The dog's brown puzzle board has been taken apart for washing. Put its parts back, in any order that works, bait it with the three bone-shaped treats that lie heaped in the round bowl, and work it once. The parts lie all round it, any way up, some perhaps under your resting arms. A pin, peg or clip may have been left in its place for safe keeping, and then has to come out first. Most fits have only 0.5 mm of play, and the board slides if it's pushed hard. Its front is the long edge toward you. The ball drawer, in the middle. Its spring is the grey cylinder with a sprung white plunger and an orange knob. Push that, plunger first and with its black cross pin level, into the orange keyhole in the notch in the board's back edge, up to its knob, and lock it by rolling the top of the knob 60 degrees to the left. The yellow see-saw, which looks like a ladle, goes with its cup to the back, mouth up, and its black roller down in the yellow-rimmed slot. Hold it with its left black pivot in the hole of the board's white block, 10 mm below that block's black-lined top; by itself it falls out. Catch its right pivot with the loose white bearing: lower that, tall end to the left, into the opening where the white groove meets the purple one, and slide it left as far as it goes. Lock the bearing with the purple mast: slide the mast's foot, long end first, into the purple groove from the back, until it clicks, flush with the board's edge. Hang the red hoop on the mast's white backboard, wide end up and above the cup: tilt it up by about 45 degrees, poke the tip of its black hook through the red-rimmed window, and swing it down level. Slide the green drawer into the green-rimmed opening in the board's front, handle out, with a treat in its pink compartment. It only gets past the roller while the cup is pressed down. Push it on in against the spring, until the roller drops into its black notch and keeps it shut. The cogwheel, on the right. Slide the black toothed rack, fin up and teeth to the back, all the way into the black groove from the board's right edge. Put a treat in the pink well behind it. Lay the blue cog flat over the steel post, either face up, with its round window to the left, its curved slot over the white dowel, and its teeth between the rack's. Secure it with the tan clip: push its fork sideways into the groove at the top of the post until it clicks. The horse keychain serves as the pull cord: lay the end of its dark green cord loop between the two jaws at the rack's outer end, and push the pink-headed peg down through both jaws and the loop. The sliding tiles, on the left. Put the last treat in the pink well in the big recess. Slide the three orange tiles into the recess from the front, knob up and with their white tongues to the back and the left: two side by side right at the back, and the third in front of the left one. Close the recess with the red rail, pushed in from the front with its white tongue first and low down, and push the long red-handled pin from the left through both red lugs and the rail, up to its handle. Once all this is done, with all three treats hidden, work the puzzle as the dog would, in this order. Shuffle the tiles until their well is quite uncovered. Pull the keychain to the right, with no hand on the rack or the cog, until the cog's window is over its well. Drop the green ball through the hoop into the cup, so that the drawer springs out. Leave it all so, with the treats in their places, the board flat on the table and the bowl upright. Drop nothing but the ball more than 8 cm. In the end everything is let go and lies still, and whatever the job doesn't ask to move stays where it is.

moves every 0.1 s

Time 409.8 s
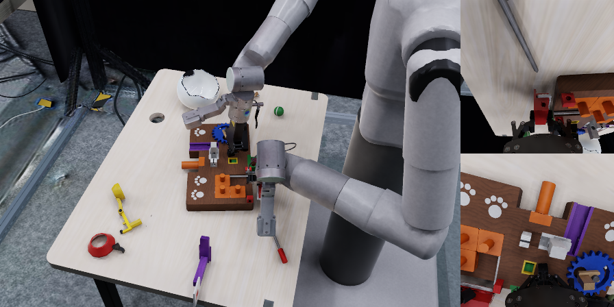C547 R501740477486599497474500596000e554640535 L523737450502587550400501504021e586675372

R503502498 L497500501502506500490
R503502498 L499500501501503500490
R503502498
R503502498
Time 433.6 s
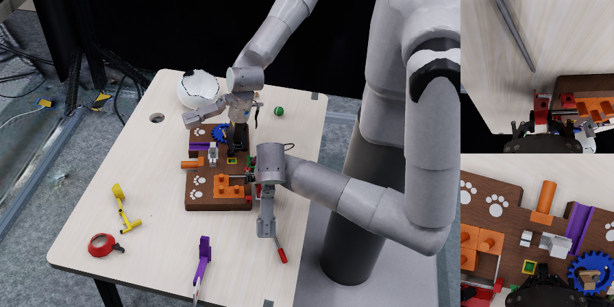C547 R501740476486599496474500597000e554640535 L522737450500586552400500500021e588676373

R503502499 L503501500
R504502498
R504502498
R503502499
R503502499
R504502498
R504502498
R503502499
R503502499
R504502498
R504502498
R503502499
R503502499
R504502498 L498499500501506500490
R504502498 L497499501501511500490
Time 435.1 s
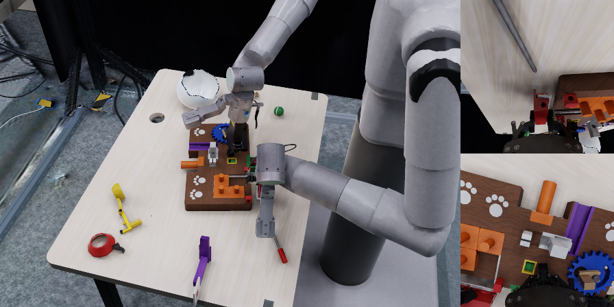C547 R501740476486599496474500597000e554640535 L522738450503585552400500505021e587676373

R503502499 L496499499500507500490
R503502499 L498499500
R504502498
R504502498
R503502499
R503502499
R504502498
R504502498
R503502499
R503502499
R504502498
R504502498
R503502499
R503502499 L499500500
R504502498 L498500500
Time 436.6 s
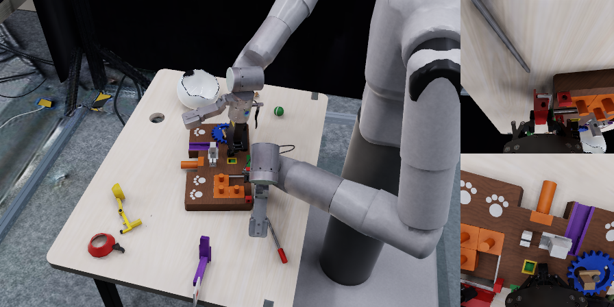C547 R501740476486599496474500597000e554640535 L522737450505585552400500509021e584676372

R504502498 L497500500501500500490
R503502499 L497500500
R503502499 L497500499
R504502498 L497500499
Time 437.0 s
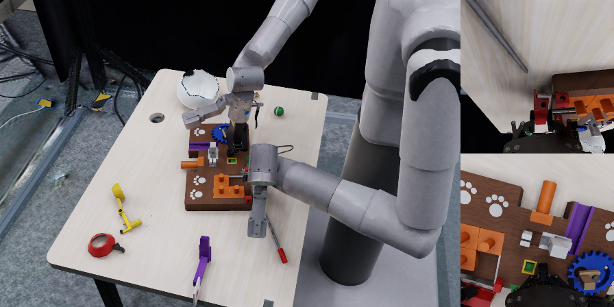C547 R501740476486599496474500597000e554640535 L521737450505585553400500509021e583676373

R504502498 L497500499
R503502499 L498499500
R503502499
R504502498
R504502498 L499498500
R503502499 L498498500
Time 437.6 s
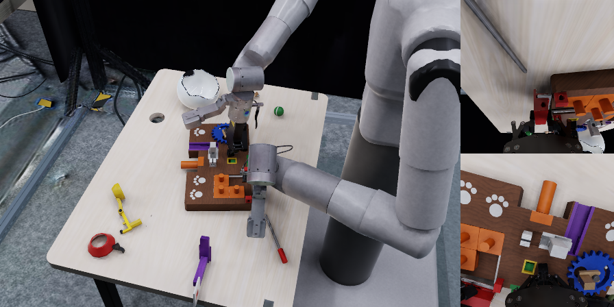C547 R501740476486599496474500597000e554640535 L520737450505585553400500509021e583676373

R503502499 L498498500
R504502498 L498498500
R504502498 L498499499
R503502499 L497500499
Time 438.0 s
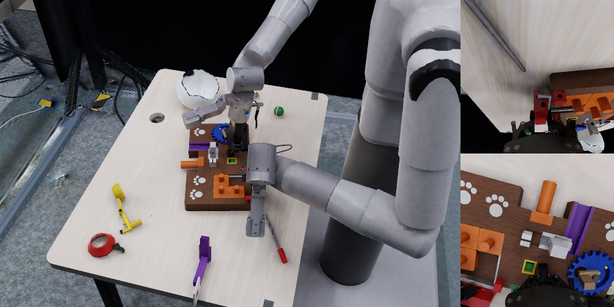C547 R501740476486599496474500597000e554640535 L520737450505585553400500509021e582676373

R503502499 L496500499
R504502498 L496500499
R504502498 L496500499
R503502499 L496500499
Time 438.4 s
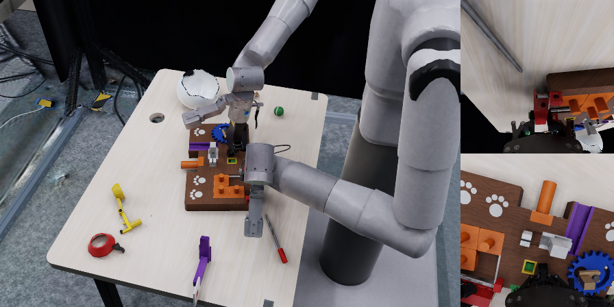C547 R501740476486599496474500597000e554640535 L519737450505585553400500509021e582676373

R503502499 L497501499
R504502498 L498502499e501501505
R504502498 L499502499499499500490
R503502499 L499503498
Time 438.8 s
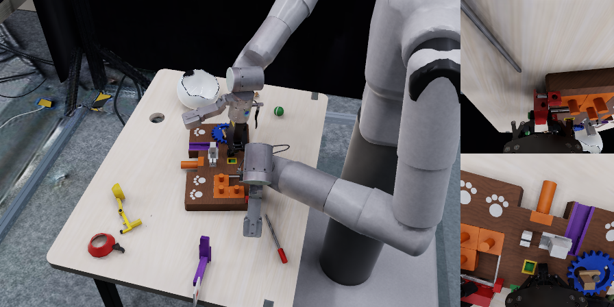C547 R501740476486599496474500597000e554640535 L519737450505585553400501509021e582676374

R503502499 L498504498498499500490
R504502498 L498504497
R504502498 L497504498498496501490
R503502499 L496501499499493501490
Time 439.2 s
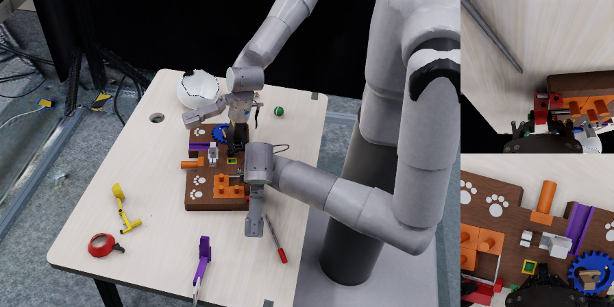C547 R501740476486599496474500596000e554640535 L519738450504586552400501506021e582676375

R503502499 L495501499500494501490
R504502499 L493501498500496501490
R504502499 L492500498500497502490
R503502499 L492499499500497502490
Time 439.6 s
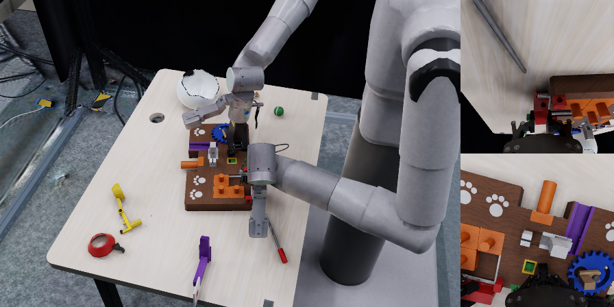C547 R501740476486599496474500596000e554640535 L519738451503585552400502503021e584677375

R503502499 L492499499500497502490
R503502499 L491499498
R503502499 L491499498
R503502499 L491498498
R503502499 L491498498
R503502499 L491498498
R503502499 L491498498
R503502499 L491498498
R503502499 L491498498
R503502499 L491498498
R503502499 L491498498
R503502499 L491498498
R503502499 L491498498
R503502499 L494498498
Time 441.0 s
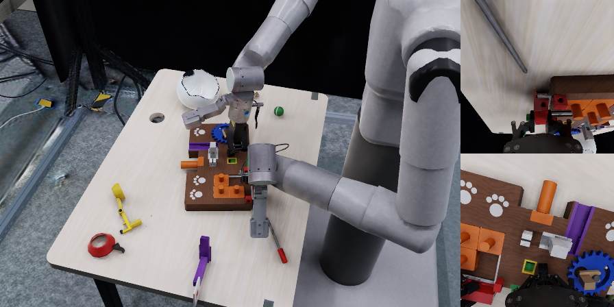C547 R501740476486599496474500596000e554640535 L519738451503585552400502502021e584677376

R503502499 L497498498
R503502499 L499499498
R503502499 L502499498
R503502499
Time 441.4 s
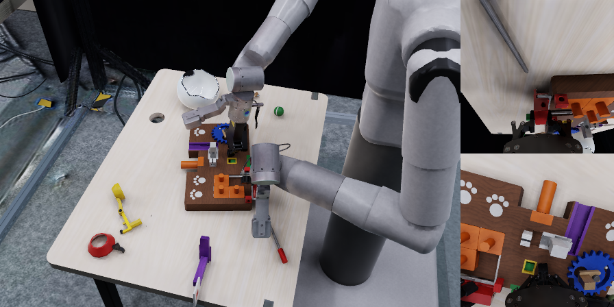C547 R501740476486599496474500596000e554640535 L520738450501585552400500501021e586676375

R503502499 L503500499
R503502499 L504500499
R503502499 L504500500
R503502499 L504501500
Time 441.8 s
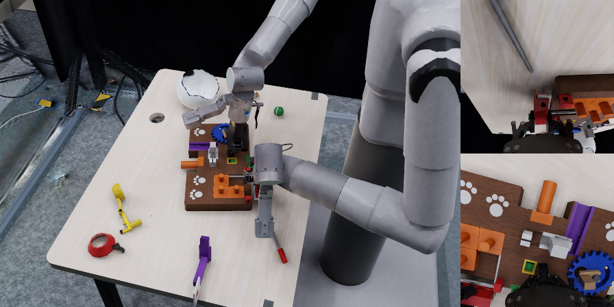C547 R501740476486599496474500596000e554640535 L521738450500585552400500500021e587676375

R503502499 L505500500
R503502499 L504500500
R503502499
R503502499
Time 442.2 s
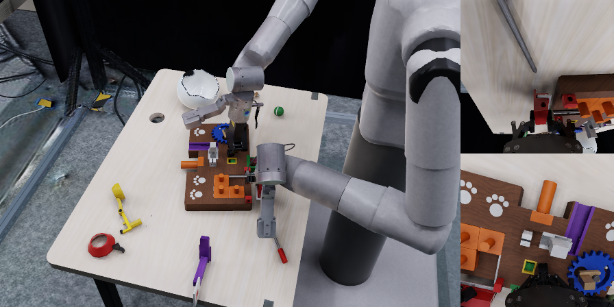C547 R501740476486599496474500596000e554640535 L522738450500585552400500500021e588676374

R503502499
R503502499
R503502499
R503502499
R503502499
R503502499
R503502499
R503502499
R503502499
R503502499
R503502499
R503502499 L499500500500506500490
R503502499 L498499500501511500490
R503502499 L497499499501507500490
R503502499 L498500499
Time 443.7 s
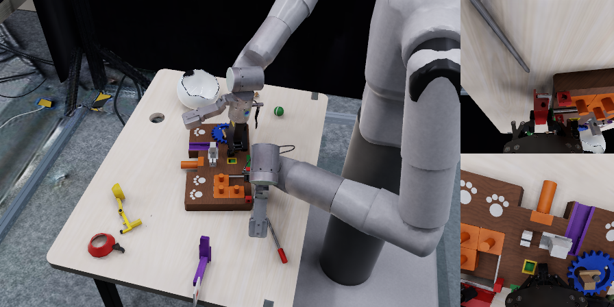C547 R501740476486599496474500596000e554640535 L522737450505585553400500509021e585676373

R503502499
R503502499
R503502499
R503502499
R503502499
R503502499
R503502499
R503502499
R503502499
R503502499
R503502499
R503502499 L499501500
R503502499 L497501500
R503502499 L497501500
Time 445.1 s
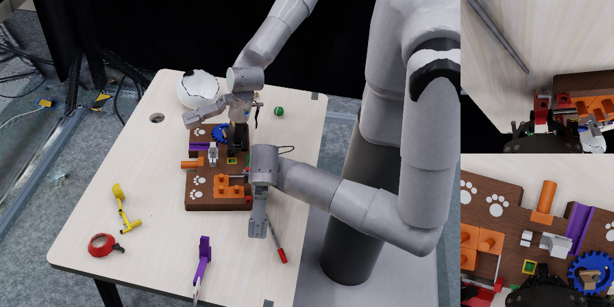C547 R501740476486599496474500596000e554640535 L521738450505585553400500510021e584676373

R503502499 L497500500
R503502499 L498500500
R503502499 L498500500
R503502499 L498500500
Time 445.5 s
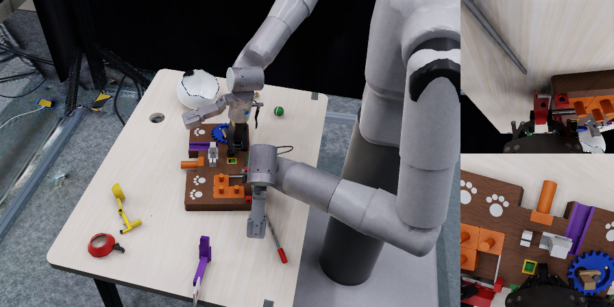C547 R501740476486599496474500596000e554640535 L521738450505585553400500510021e584676374

R503502499 L498499500
R503502499
R503502499
R503502499 L499499499
R503502499 L499498499
R503502499 L499498500
R503502499 L499498500
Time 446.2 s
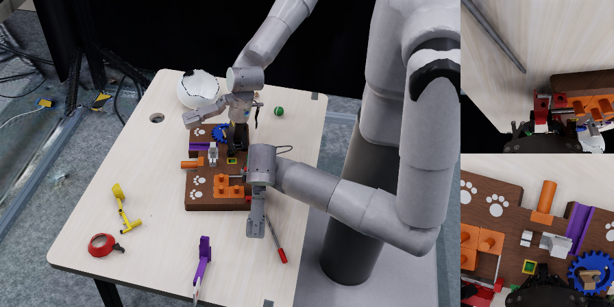C547 R501740476486599496474500596000e554640535 L520737450505585553400500510021e583676374

R503502499 L498498500
R503502499 L497498500
R503502499 L496499500
R503502499 L496499499
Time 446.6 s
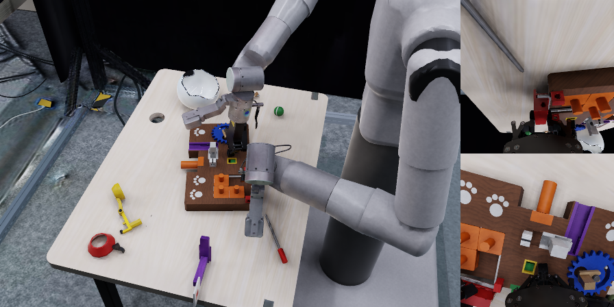C547 R501740476486599496474500596000e554640535 L519737450505585553400500510021e583676374

R503502499 L496500499
R503502499 L496500499
R503502499 L497501499
R503502499 L499501499
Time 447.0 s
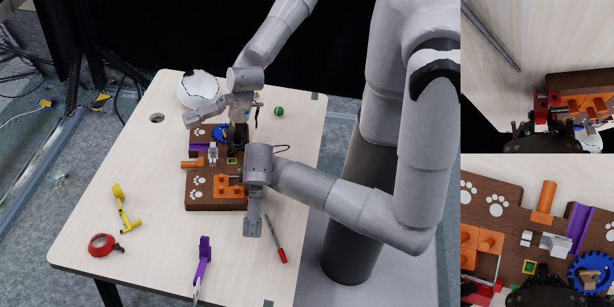C547 R501740476486599496474500596000e554640535 L518737450505585553400500510021e582676374

R503502499 L499502499
R503502499 L499502498499499500490
R503502499 L499502498
R503502499 L499502498498499500490
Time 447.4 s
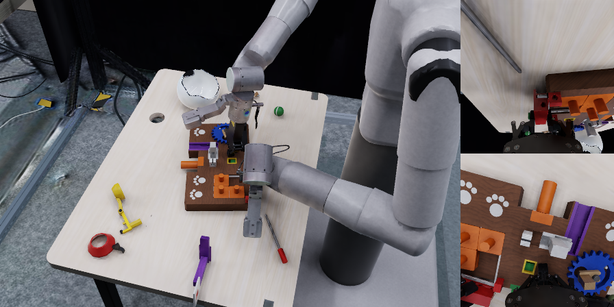C547 R501740476486599496474500596000e554640535 L519737450506585553400501509021e582676374

R503502499 L498503498
R503502499 L498503498
R503502499 L497502499499496501490
R503502499 L496501499499493501490
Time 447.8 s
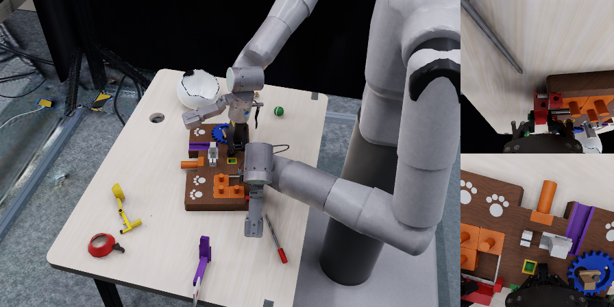C547 R501740476486599496474500596000e554640535 L519738450505586552400501507021e582676375

R503502499 L495501499500494501490
R503502499 L494501499500496501490
R503502499 L492500499500497501490
R503502499 L492500499500497502490
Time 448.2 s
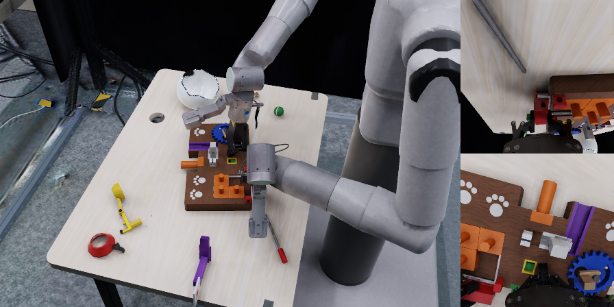C547 R501740476486599496474500596000e554640535 L519738451504585552400502503021e584677375

R503502499 L492499498499497502490
R503502499 L492499498499498502490
R503502499 L492498499
R503502499 L493498499
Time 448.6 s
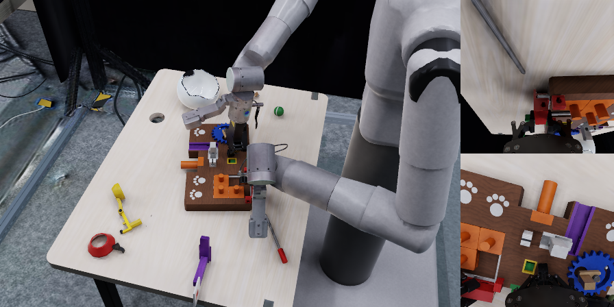C547 R501740476486599496474500596000e554640535 L518738450503586552400502502021e584677376

R503502499 L494498499
R503502499 L494498499
R503502499 L494498499
R503502499 L495498499
R503502500 L496498499
R503502500 L496498500
R503502500 L497498500
R503502500 L497498500
R503502500 L497498500
R503502500 L497498500
R503502500 L497498500
R503502500 L497498500
R503502500 L497498500
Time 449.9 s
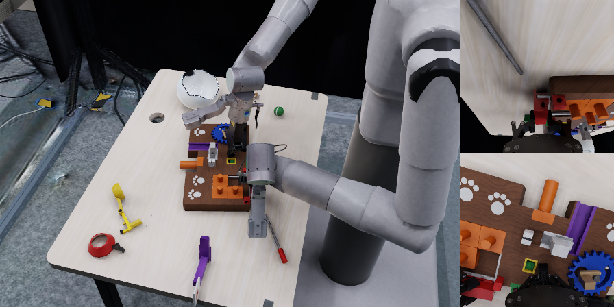C547 R501740476486599496474500596000e554640534 L517738450502586551400501501021e584677376

R503502501 L498498501
R503502501 L499499501
R503502501 L499499501
R503502501 L499499501
R503502501 L499499502
R503502501 L499499502
R503502501 L499499502
R503502501 L499499502
R503502501 L499499502
R503502501 L500499502
R503502501 L502499501
R503502501 L505499501
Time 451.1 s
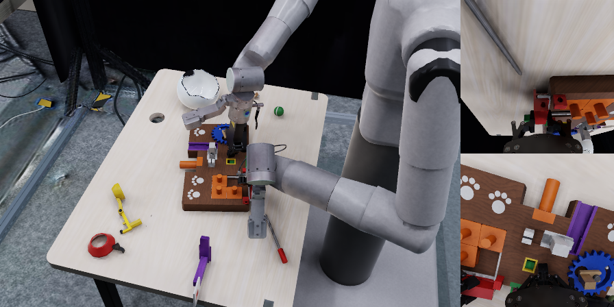C547 R501740476486599496474500596000e554640534 L517738450501586551400500501021e584677375

R503502501 L508499501
R503502501 L510499502
R502502502 L512500502
R502502502 L514501502
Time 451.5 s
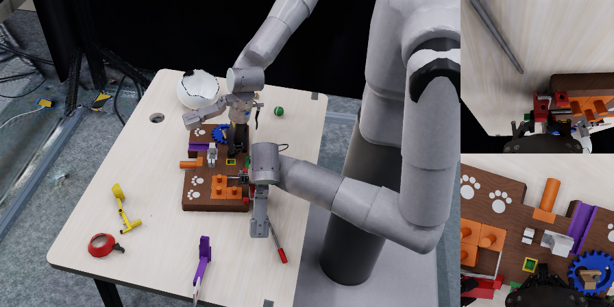C547 R501740475486599496473500596000e554640534 L518737449498586551400498500021e586676375

R502502502 L514502502
R502502502 L515502503
R502502502 L516504502
R502502502 L515505501500501497490
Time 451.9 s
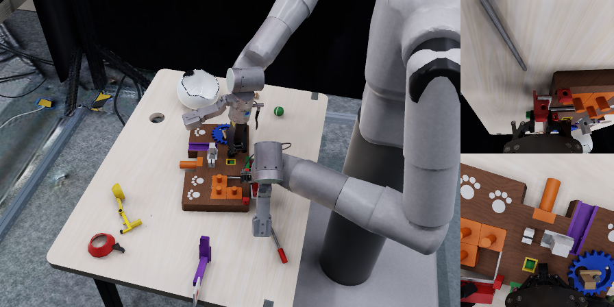C547 R501740475486599496473500596000e554640534 L519736450498586552400498500021e587676374

R502502502 L513506501500501497490
R502502502 L511505501500501497490
R502502502 L511505501500501497490
R502502502 L511505501500501497490
R502502502 L512506501500501497490
R502502502 L511506501500501497490
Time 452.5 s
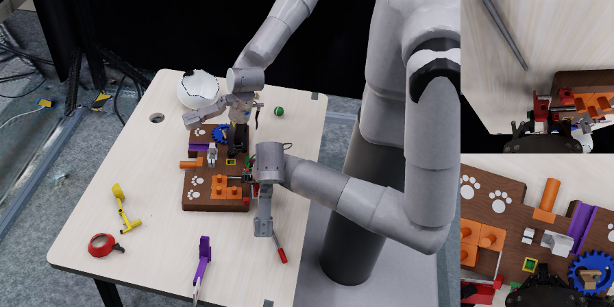C547 R501740475486599496473500596000e554640534 L519736450498585552400497500021e588676374

R502502502 L511505501500501497490
R502502502 L511505500500501497490
R502502502 L511505501499501497490
R502502502 L511506501499501497490
R502502502 L511506501500501497490
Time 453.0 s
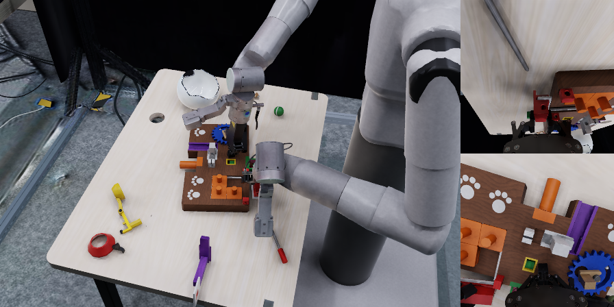C547 R501740475486599496473500596000e554640534 L519736450497585552400497500021e588676374

R502502502 L511506501500501497490
R502502502 L511506500500501496490
R502502502 L511506500499501496490
R502502502 L511506500499501497490
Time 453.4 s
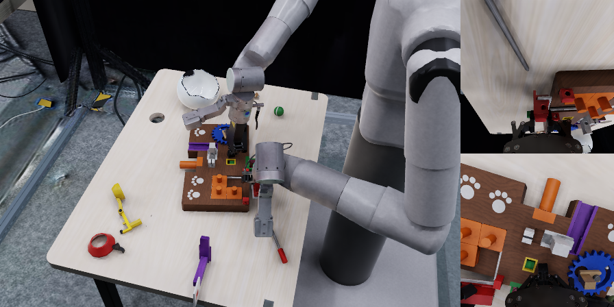C547 R501740475486599496473500596000e554640534 L519736450498585552400498499021e588676374

R502502502 L511506501499501497490
R502502502 L511506501500501497490
R502502502 L511506501500502497490
R502502502 L511506500500501497490
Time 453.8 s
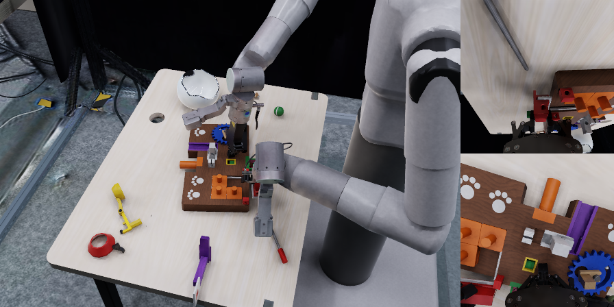C547 R501740475486599496473500596000e554640534 L519736450498585552400497500021e588676374

R502502502 L511506500499501497490
R502502502 L511506500499501497490
R502502502 L511505501500501497490
R502502502 L511505500500501497490
R502502502 L511506500500501497490
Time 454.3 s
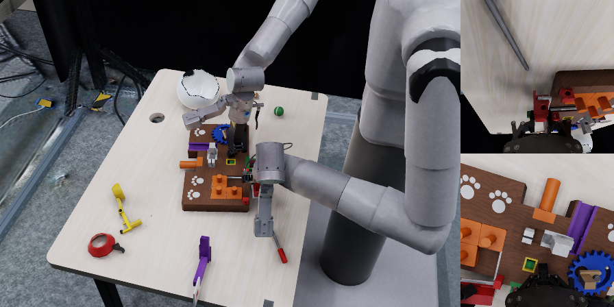C547 R501740475486599496473500596000e554640534 L520736450498585552400497500021e588676374

R502502502 L511506501499501497490
R502502502 L511506500499501497490
R502502502 L511506501499502497490
R502502502 L510505501500502497490
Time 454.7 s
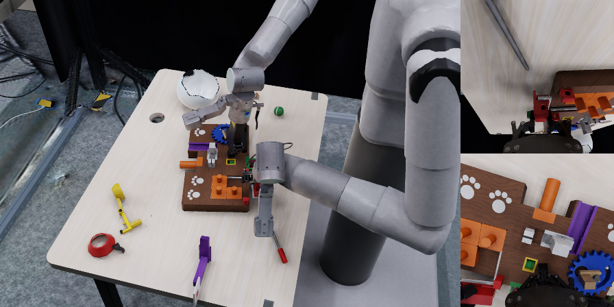C547 R501740475486599496473500596000e554640534 L519736450497585552400497500021e588676374

R502502502 L510506500500501497490
R502502502 L511506500499501496490
R502502502 L512507500499501496490
R502502502 L511506500500501497490
